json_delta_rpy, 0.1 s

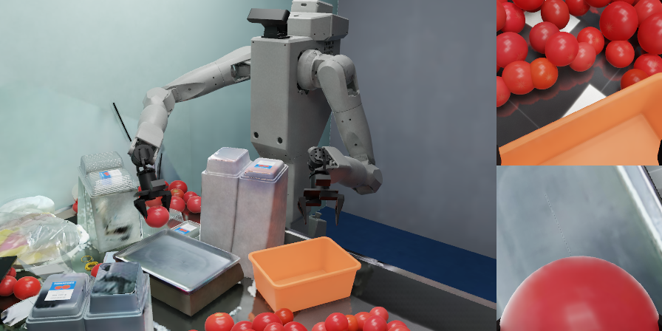R 725 2 211, 19 51 -84, 94 -35 -1, 67. L 501 478 262, 62 46 -64, 60 -80 0, 89. Base. Head 0 54. Camera 1647 1144 913, -72 -60 -34, -64 77 0

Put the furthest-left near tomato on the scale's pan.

{"right": {"position": {"x": 11.6, "y": 4.2, "z": -4.9}, "rotation": {"roll": -0.2, "pitch": 0.0, "yaw": -1.1}, "grip": 0.62}}
